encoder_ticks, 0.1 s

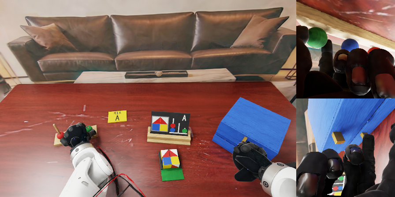R joints -72 -13 31 -114 -101 1 18, 409 -356 101, 19 -68 -71, -91 -39 13, 25, tips -52 -138 167, -25 -167 160, -30 -151 102, -14 -149 95, -3 -130 70. L joints 76 -99 -95 -54 69 31 35, 593 260 29, 80 -19 -56, 34 92 18, 28, tips -26 135 201, -10 164 190, -1 133 118, 2 131 100, 14 126 83. Camera 165 -9 616, 73 1 -68, 1 -100 0
1230,1903,2399,749,905,2059,2249,25,-52,-138,167,-25,-167,160,-30,-151,102,-14,-149,95,-3,-130,70,2909,923,966,1430,2830,2400,2446,28,-26,135,201,-10,164,190,-1,133,118,2,131,100,14,126,83

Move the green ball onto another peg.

1230,1903,2399,749,905,2059,2249,28,-52,-139,167,-25,-166,160,-30,-151,102,-14,-149,95,-3,-130,70,2909,920,964,1432,2830,2400,2449,43,-32,131,203,-14,170,193,-1,133,118,2,131,100,14,126,84
